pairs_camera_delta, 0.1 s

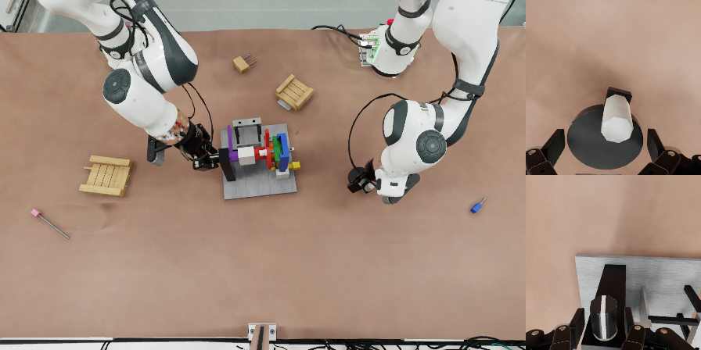R -146 -49 830, 36 35 86, -12 -90 42, 46. L 323 11 932, -10 21 97, -76 62 -21, 89. Camera 932, -2 -34 -94

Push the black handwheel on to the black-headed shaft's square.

R: position x=-1 y=+0 z=+1 rotation rx=+0.0 ry=+0.0 rz=+0.1 grip=-4 | L: position x=+0 y=+0 z=+0 grip=-4
